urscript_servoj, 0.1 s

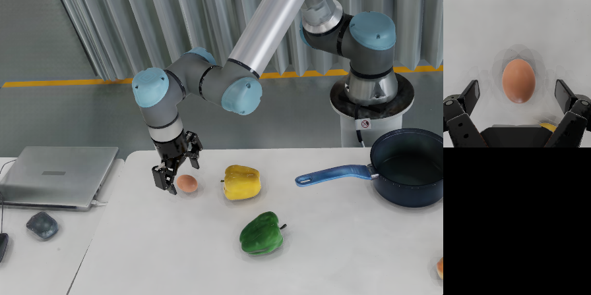R joints 88 -115 -94 -62 90 82, 617 -154 34, 0 -1 -100, -99 -10 0, 88. Camera 1058 591 904, -45 -58 -68, -65 73 -19
servoj([1.5373, -2.0032, -1.6379, -1.0745, 1.5676, 1.4386])
rq_move(0)

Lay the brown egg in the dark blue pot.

servoj([1.5374, -2.0068, -1.6407, -1.0681, 1.5672, 1.4386])
